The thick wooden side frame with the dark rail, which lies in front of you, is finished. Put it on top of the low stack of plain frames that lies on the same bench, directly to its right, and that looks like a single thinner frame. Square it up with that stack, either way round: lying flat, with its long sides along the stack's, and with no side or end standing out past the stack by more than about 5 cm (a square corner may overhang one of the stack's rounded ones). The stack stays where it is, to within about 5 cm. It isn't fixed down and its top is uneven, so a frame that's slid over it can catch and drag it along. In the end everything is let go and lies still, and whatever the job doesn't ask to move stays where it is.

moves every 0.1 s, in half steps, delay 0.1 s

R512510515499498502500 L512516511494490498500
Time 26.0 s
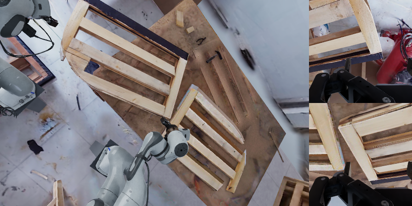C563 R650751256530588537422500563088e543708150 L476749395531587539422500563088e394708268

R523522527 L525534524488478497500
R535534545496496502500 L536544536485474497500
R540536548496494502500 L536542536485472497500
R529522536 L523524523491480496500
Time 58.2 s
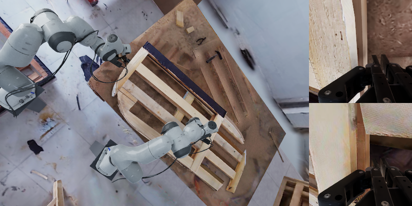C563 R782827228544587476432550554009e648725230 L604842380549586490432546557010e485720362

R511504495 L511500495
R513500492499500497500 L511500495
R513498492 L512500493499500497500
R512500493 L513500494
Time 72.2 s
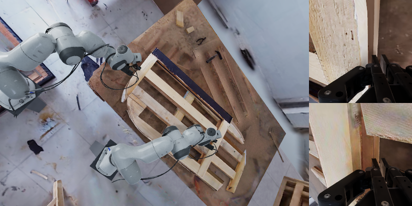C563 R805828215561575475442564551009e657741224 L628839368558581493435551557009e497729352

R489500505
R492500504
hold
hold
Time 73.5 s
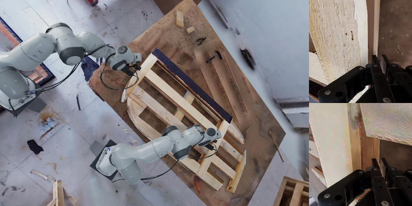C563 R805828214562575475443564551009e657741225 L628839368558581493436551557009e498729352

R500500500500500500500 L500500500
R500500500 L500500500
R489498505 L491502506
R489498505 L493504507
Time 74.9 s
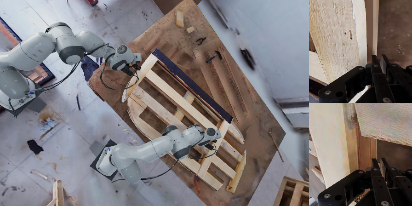C563 R804828214562575475443564551009e657741225 L628839368559581493436552557010e497729353

R507498500 L511494495
R507498500 L512492493
R507498500 L513492492
R507500500 L517490489
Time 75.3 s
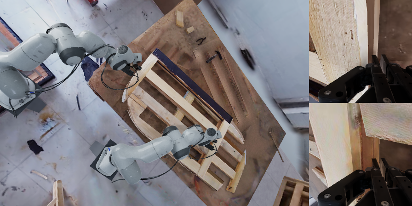C563 R805828214562575475443564551009e658742224 L629838368558581493436551557009e498729352

R507498500 L520488487
R509498497 L523488484
R512496496 L522488481
R512496496 L522488478
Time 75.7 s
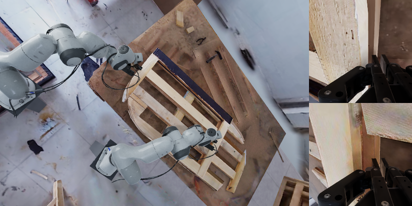C563 R806828213561575475443564551009e658742224 L630837368558581493435551557009e498729351

R515496496 L521490476
R515494496 L523490477
R516494494 L523490477
R513494494 L523492477
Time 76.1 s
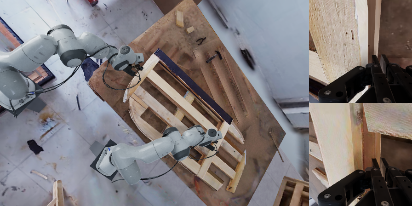C563 R807828212561575475443564551009e659744222 L632836367558581494435551557009e499729350

R513494494 L521492476
R513494494 L521492476
R513494494 L521492476
R514494493 L522490474
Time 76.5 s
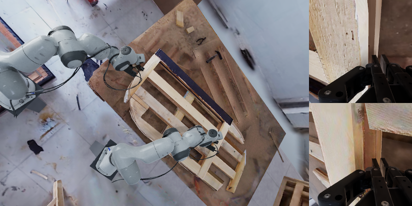C563 R809828211561575475443564551009e660746221 L633835366558581494435551557009e500729349

R516492494 L522490474
R515490496 L521492476
R515490496 L523492477
R500500500 L500500500500500500500
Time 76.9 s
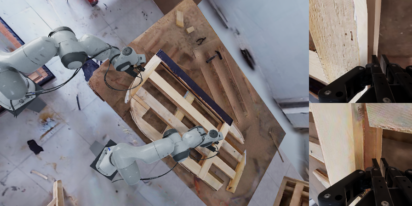C563 R810829210561575475443564551009e661748220 L635834365558581494435551557010e500730348

R500500500500500500500 L500500500
L496502499
R501494503 L499502497
R502496501
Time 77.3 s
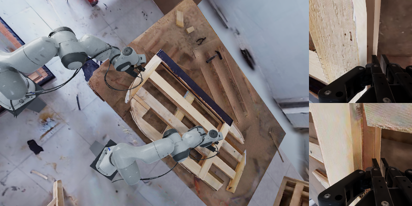C563 R810829210561575475443564551009e661748219 L635834365558581494435551557010e500730348

hold
hold
L501500496
R503498499 L504500493
R504498498 L506498492
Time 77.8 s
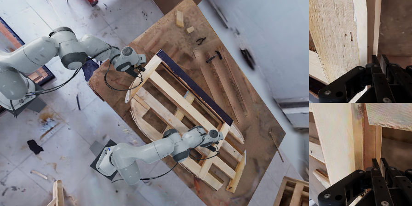C563 R811829210561575475443564551009e661748219 L635834365558581494435551557010e500730348

R507500497499500497500 L507496493
R508500496 L510494492
R508498496 L512492489
R509496494501500496500 L516492487
